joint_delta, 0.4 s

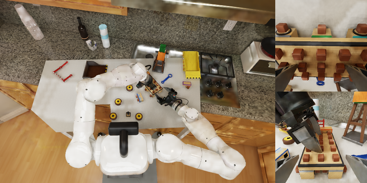R joints -1 18 -27 -125 69 -9 13, 425 -240 92, 79 54 -28, 56 -83 0, 86. L joints -32 -96 43 -70 45 -38 5, 505 -184 78, 26 -39 -88, 83 56 0, 86. Camera -117 -39 1085, 48 -3 -88, -3 -100 2

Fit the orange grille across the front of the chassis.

R500500500500500500500501 L482512495485498486501501
